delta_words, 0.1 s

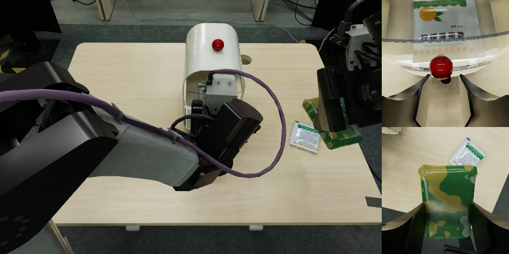R 262 382 299, -16 82 56, 96 0 27, 58. L 51 500 369, 5 42 91, 100 1 -6, 40. Camera 567, 1 81 59, 100 -1 0

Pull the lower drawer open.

R right 0 tipaway 0 close 7 L right 1 away 2 close 6
